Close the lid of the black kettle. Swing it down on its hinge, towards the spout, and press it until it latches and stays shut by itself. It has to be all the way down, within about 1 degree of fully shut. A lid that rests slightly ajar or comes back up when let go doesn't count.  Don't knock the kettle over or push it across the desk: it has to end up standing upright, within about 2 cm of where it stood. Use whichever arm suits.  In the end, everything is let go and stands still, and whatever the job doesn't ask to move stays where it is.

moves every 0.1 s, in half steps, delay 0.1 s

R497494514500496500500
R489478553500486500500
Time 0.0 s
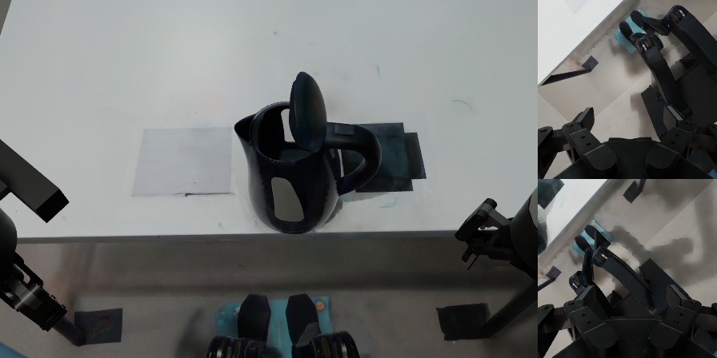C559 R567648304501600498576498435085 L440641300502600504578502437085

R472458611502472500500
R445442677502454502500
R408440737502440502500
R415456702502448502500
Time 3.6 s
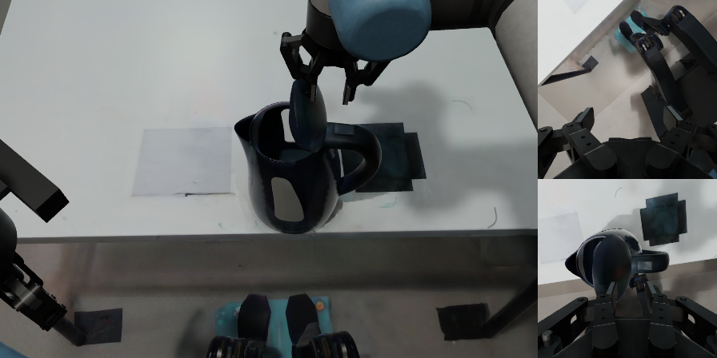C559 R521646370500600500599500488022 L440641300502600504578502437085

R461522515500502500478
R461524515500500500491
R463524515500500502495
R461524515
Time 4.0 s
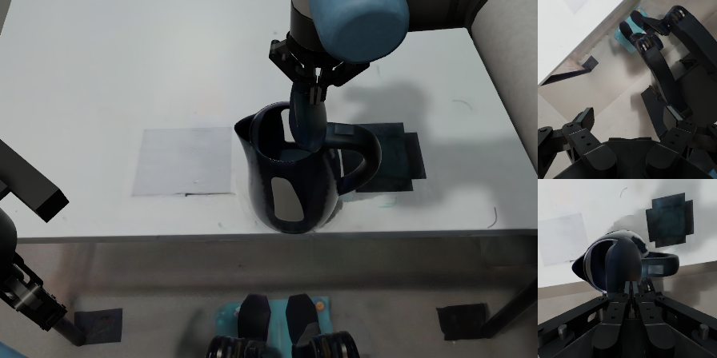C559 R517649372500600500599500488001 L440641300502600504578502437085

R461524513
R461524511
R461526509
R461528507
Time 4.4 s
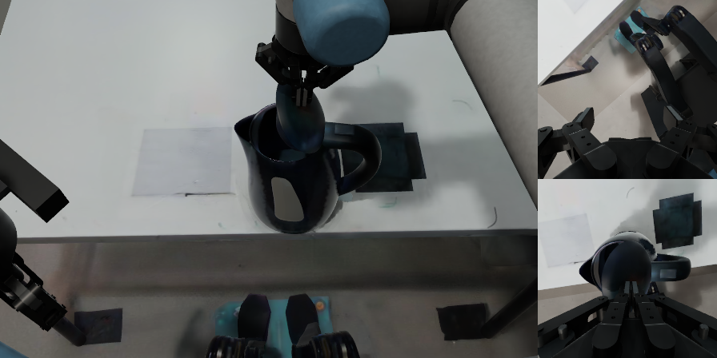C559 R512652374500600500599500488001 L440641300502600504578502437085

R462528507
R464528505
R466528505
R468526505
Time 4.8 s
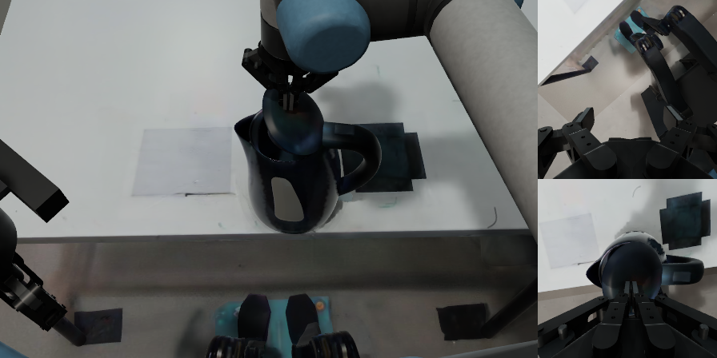C559 R508656375500600500599500488001 L440641300502600504578502437085

R472524502
R476524502
R480524502
R482524500
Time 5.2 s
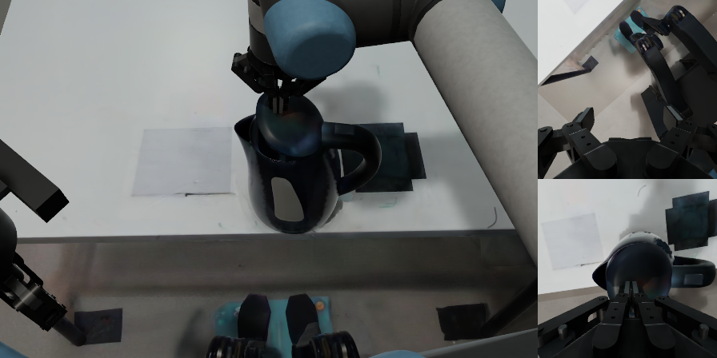C559 R505658375500600500599500488001 L440641300502600504578502437085

R486524499
R486522499
R488522499
R490518499
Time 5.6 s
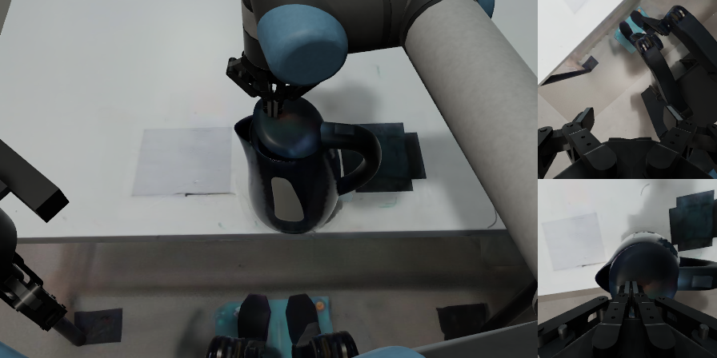C559 R503661375500600500599500488001 L440641300502600504578502437085

R492518499
R494516499
R496516498
R496516498
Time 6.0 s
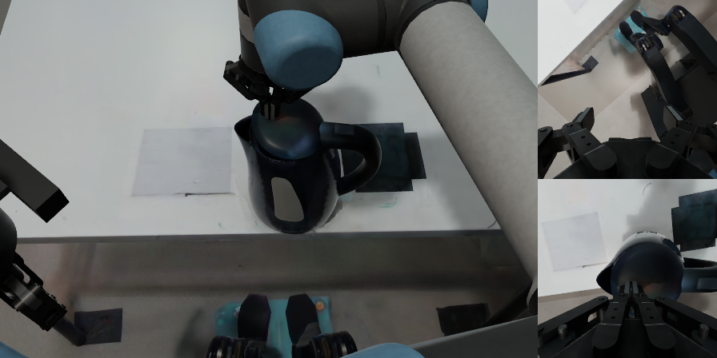C559 R503662375500600500599500488001 L440641300502600504578502437085

R496514498
R496514498
R498514498
R498514496
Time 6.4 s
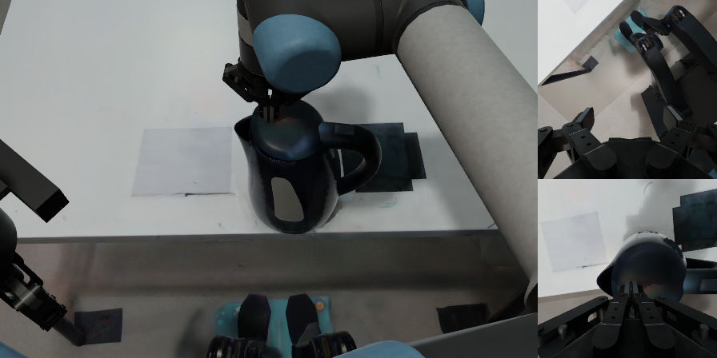C559 R502663376500600500599500488001 L440641300502600504578502437085

R498512496
R498512496
R498512498
R498512498
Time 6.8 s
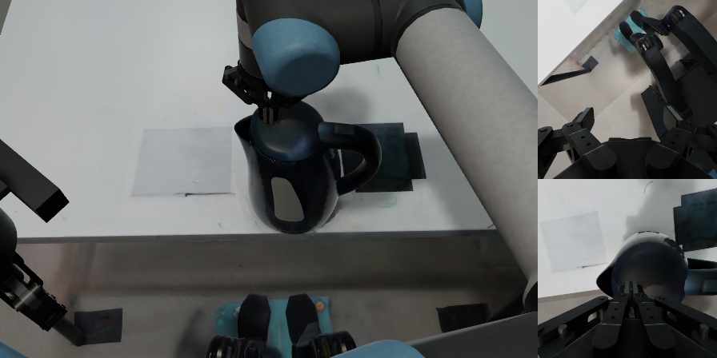C559 R502664375500600500599500488001 L440641300502600504578502437085

R498512498
R498512498
R498512498
R498510498
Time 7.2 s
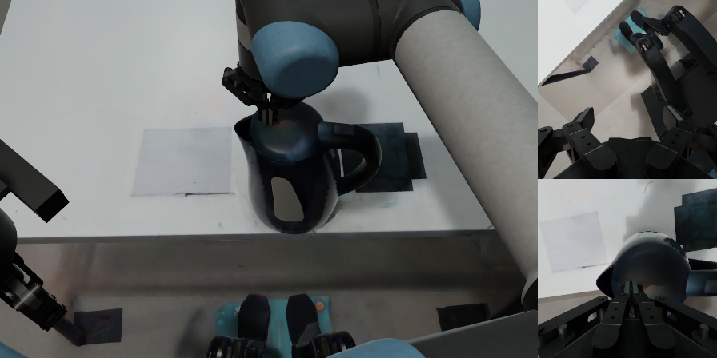C559 R502665376500600500599500488001 L440641300502600504578501437085

R498508498
R498508496
R498506496
R498504496
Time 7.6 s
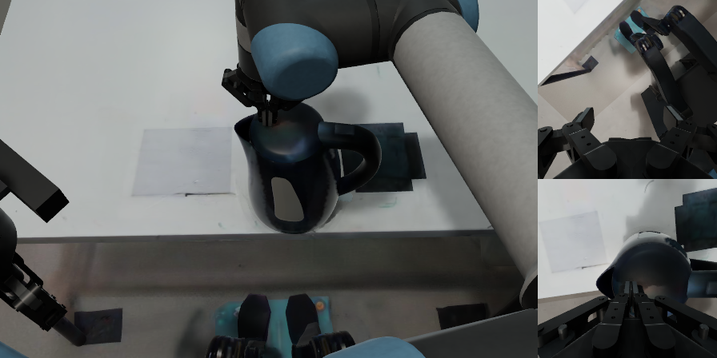C559 R502666375500600500599500488001 L440641300502600504578501437085

R500504498
R500504498
R500504498
R500504498
R500504498
R500504498
R500504498
R500504498
R500504498
R500492498
R500480498
R500470498
R499460494500500500540
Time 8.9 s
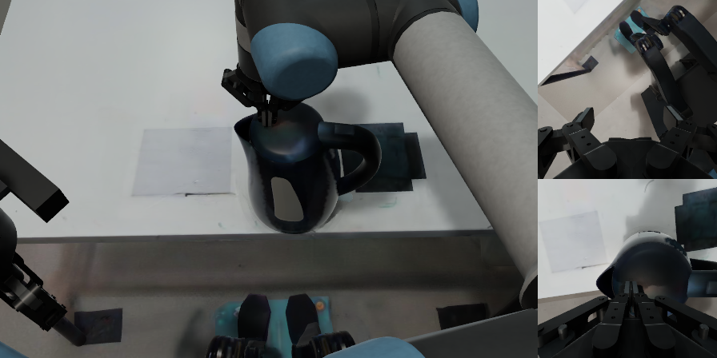C559 R502665375500600500599500488001 L440641300502600504578501437085

R501452492500500500540
R501448490502500500540
R503446486502500500540
R505444484502500500540
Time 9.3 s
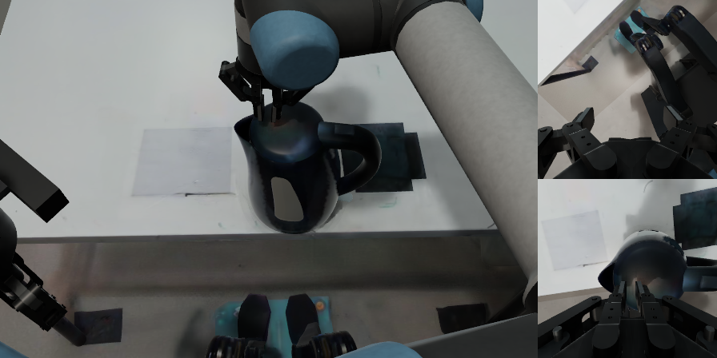C559 R502661375500600499599500488027 L440641300502600504578501437085

R504446482502500500540
R506446477502500500540
R506446475502500500540
R506448473502500500534
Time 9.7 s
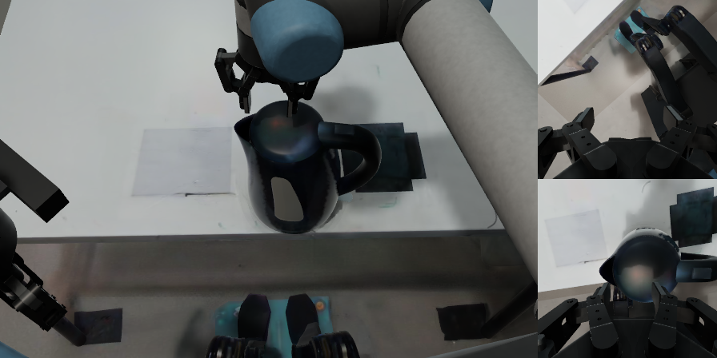C559 R502656372500600499599500488064 L440641300502600504578501437085

R504458480500500500521
R503468484500500500507
R501476490
R501482494
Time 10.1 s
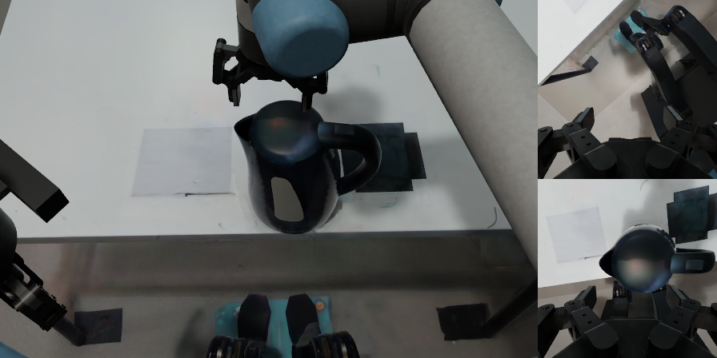C559 R503652370500600499599500488085 L440641300502600504578501437085

R502486496
R502488498
R500488498
R500488498
R500488498
R500488498
R500488498
R502490498
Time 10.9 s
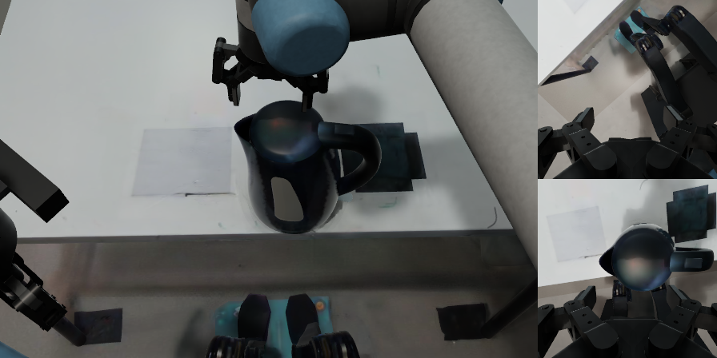C559 R503652370500600499599500488085 L440641300502600504578501437085

R502492498
R500494500
R500498500
hold
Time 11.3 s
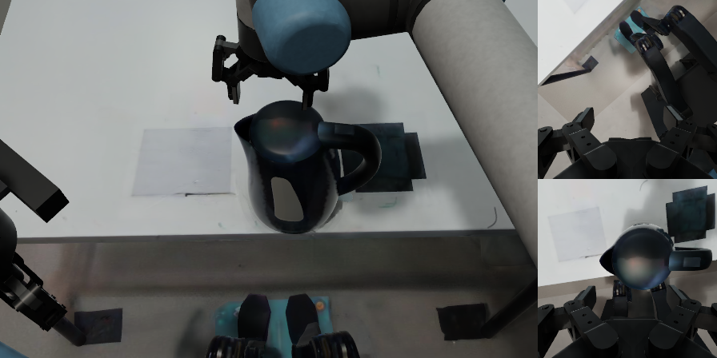C559 R503651370500600500599500488085 L440641300502600504578501437085

hold
hold
hold
hold
